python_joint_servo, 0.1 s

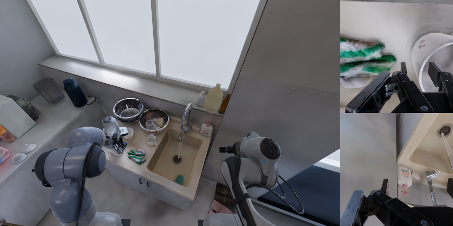R joints -2 -64 -9 -160 -5 125 -7, 343 -366 389, 47 0 -88, 0 100 0, 88. L joints 2 14 4 -131 -2 145 27, 528 355 84, 0 0 -100, 35 94 0, 40. Camera -74 -31 1133, 68 0 -73, 1 -100 0
right.servo_j([-0.043, -1.116, -0.150, -2.795, -0.084, 2.182, -0.120])
right.gripper.move(0.088)
left.servo_j([0.027, 0.243, 0.064, -2.290, -0.039, 2.538, 0.475])
left.gripper.move(0.040)

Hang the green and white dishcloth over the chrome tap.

left.servo_j([0.028, 0.214, 0.063, -2.301, -0.037, 2.532, 0.482])
